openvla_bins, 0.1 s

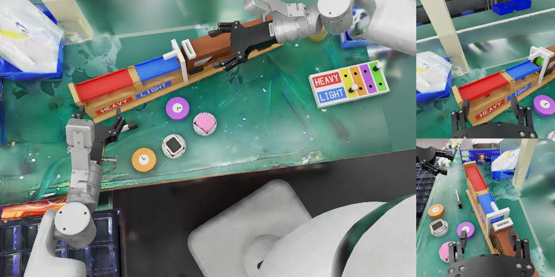R 21 -201 820, -90 18 39, -9 -97 22, 70. L -236 -55 801, 0 -84 55, 99 6 9, 70. Camera 948, 0 -22 -97

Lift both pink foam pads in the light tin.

128 128 128 128 128 128 255 130 130 125 118 134 135 255
